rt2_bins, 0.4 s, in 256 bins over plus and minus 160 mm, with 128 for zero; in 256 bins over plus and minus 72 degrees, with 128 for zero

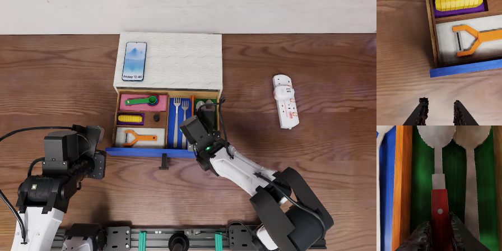R 330 -76 34, 53 1 -85, 0 -100 -1, 15. L 235 226 151, 48 -10 -87, -19 -98 1, 21. Camera 75 -21 866, 32 -1 -95, -1 -100 1

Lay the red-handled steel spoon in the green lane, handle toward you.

0 128 128 128 128 128 128 255 128 128 128 128 128 128 195
